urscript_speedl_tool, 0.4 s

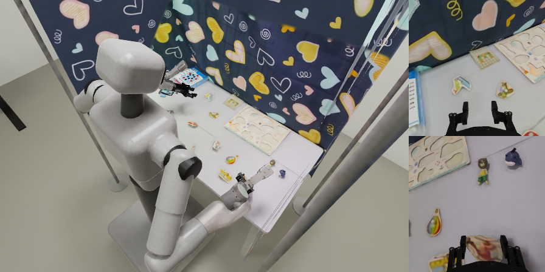R 191 1064 549, 33 72 61, 58 36 -73, 57. L -59 990 1044, 80 54 26, 32 -3 -95, 40. Camera 1118, 0 80 60, 100 0 0

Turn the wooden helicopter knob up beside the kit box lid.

speedl(in_tool([0.018, -0.126, 0.038, 0.08, -0.06, 0.31]), a=5) # right
rq_move(194) # right
speedl(in_tool([0.017, 0.050, 0.011, -0.24, 0.05, 0.12]), a=5) # left
rq_move(174) # left
